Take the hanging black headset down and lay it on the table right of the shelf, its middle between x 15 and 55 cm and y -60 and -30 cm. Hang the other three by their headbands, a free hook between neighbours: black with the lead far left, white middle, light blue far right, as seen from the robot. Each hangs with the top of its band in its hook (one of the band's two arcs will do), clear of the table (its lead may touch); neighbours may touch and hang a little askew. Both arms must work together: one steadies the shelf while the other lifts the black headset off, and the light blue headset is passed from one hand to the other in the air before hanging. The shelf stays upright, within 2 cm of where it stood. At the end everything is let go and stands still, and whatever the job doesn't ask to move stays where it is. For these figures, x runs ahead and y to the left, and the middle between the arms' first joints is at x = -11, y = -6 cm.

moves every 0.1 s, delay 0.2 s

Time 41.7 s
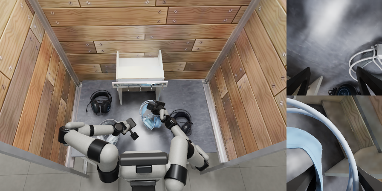C561 R524803400453550573538437568047e589770288 L480816355506597525422520440069e415713311

R503493497505501502490 L484501500496502499500
R502492497506501502490 L485500502496501499500
R503492497506501502490 L486500501496501498500
R503492498506501502490 L485500502496501498500
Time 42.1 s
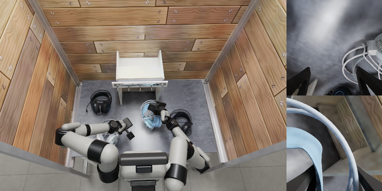C561 R526801400453545576540434564047e590770285 L474817354507598518421517441069e413710308

R502495498504501501490 L489500501
R501494498504501501490 L490499502498501499500
R503492498505501502490e505496497 L490500501497502498500
R504491498506501502490e505496497 L485500502496501498500
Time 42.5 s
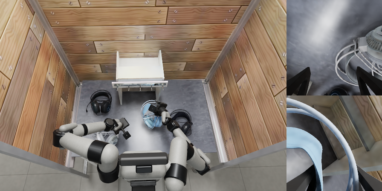C561 R527799399453540579542432560047e590770283 L469817354509599512420515442069e411708306

R504493498506501501490 L484500502496501499500
R503492498506501502490 L486500501496501499500
R503492497506501502490 L486500501496501498500
R503492497506501501490 L485500500496501498500
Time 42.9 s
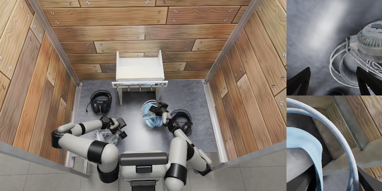C561 R529797398454534582544429555047e592769282 L463818353511599506419512443069e411707305

R503491497506501501490 L485500500496501498500
R502493498505500501490 L492500500497501499500
R503493499505501501490 L492500502497501499500
R504492499505502502490 L490500500496501498500e497504498
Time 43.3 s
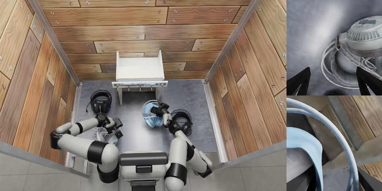C561 R530795397454529584546427550047e592770280 L457818352512599500418510444069e410707304

R506491499505502502490e505496498 L486501501496501499500e497504498
R505490499506501502490e505495499 L485503496495501499500
R504489499506501501490 L484504495495502499500
R505490499505502501490 L485502498495501498500
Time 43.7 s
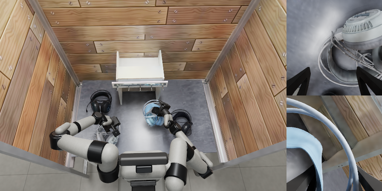C561 R533793397456524586549425545047e593769279 L453818353514599496416510446069e409707303

R506490499505502502490 L486501500495501498500
R505490498505502502490 L487502499495501499500
R503493499504501502490 L494501499497501499500
R504492500504501502490 L495501499497501498500
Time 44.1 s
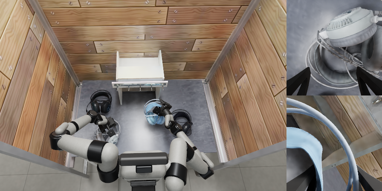C561 R535790397457518589551424540047e593769278 L446819352515598488415507447069e409708304

R507490501505502502490 L493501499496502498500
R509489502505504502490 L488502500495502498500
R508490501504503502490 L489502499495502498500
R508488501504503502490 L490502498495502498500
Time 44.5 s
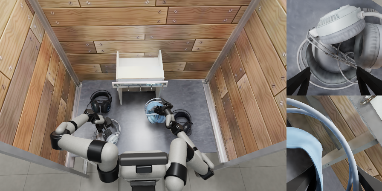C561 R537787398459513590553423535047e593769277 L441819351516597483414505448069e409709304

R508486501505503502490e494507493 L490502498495502498500
R507487501505503502490e491509492 L490502499495502498500
R506488501505503502490 L491502499496502498500
R502492499503501502490 L496502499497501499500
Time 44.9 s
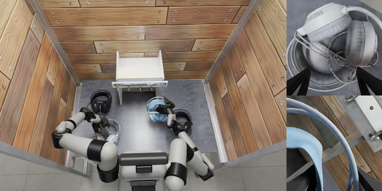C561 R541783399463509592555422529047e593769276 L435820350517596476413503451069e410711306

R504490500504501502490 L496501499497501499500
R505487501505502502490 L494501500497502498500
R506488502504503502490e490509495 L492501500497501498500
R505490501503503502490e489510494 L494502499497501499500
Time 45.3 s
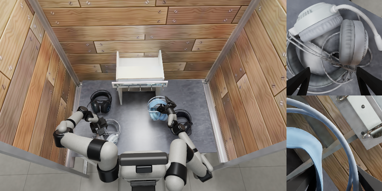C561 R543781399465505593557422526047e591771274 L431820349517594472412502452069e411713308

R504491501503502502490 L495502499497502499500
R504492501503502501490 L496502500497502499500
R504491501503502501490 L496502500
R504492500503502501490 L497502499498502499500
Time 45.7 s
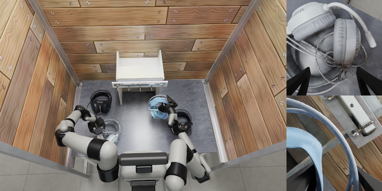C561 R546779400468502595559423522047e589773273 L428820349519593468412501453069e412715309

R504491501503502501490e491507496 L497501500
R504492501503502501490e490508496 L497502500498501499500
R502493500503501501490 L498502500
R501493499503501501490 L498502500498501500500
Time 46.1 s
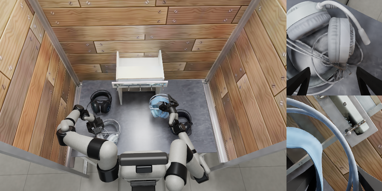C561 R548777401470500596560423519047e588774273 L425821348519592465411501454069e412717311

R502493500 L498501499
R503493500 L498501500499502499500
R503492500503501501490 L497501500
R502492500503501501490e492506497 L498502500498501499500
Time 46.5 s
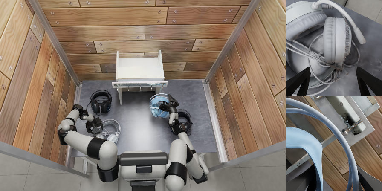C561 R548776401471499596561423518047e586775272 L423821348518591463411499454069e413718312

R502492500503501502490e491507497 L499501500
R503493500502501501490 L499501501498501499500
R501494500502501501490 L499501500
R500494499
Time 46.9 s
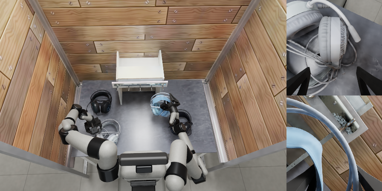C561 R550774402473497596562423515047e585776272 L421821348519590461411499455069e414720313

R500496499 L502501499
R500497499 L502501500
R500497499 L502501501
R500498499 L502500501
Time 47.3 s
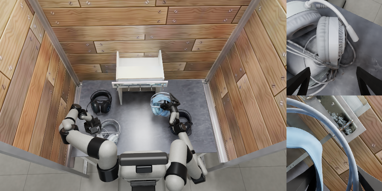C561 R550773402473496596563423515047e584777272 L421821347519590460410499456069e414720314

R500498500
R501498500
hold
hold
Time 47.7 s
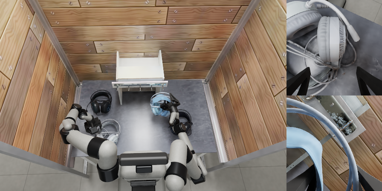C561 R550773402473496596563424514047e584777272 L421821348519590460410499456069e415721314

hold
hold
R499499505 L502504495
R500499509 L505507491
R501499513 L506510489
